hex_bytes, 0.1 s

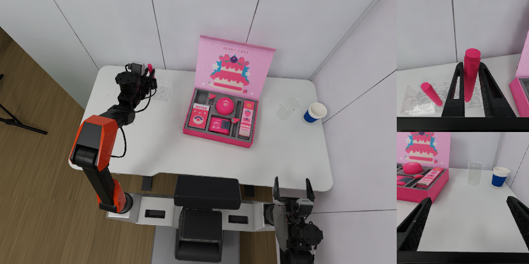R 355 758 126, 7 -4 100, 99 -8 -7, 100. L -184 687 557, 24 17 96, 97 0 -24, 18. Camera 907, 2 92 39, 100 -2 0

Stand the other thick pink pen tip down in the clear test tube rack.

80080080080080080001780A7F3824800839803F24
